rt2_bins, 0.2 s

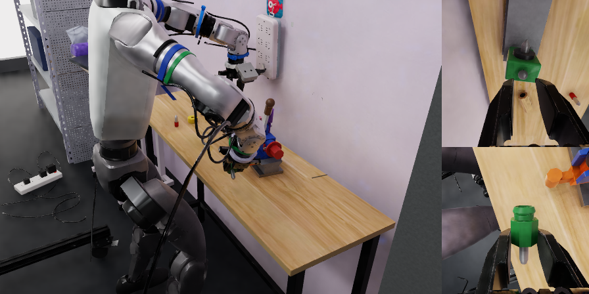R 208 -91 61, -6 55 -84, 98 -14 -16, 26. L 327 208 132, 0 0 -100, -98 -18 0, 23. Camera -87 -875 585, 28 83 -48, 95 -32 0

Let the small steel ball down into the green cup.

0 133 134 145 175 128 119 255 128 128 128 128 128 128 184
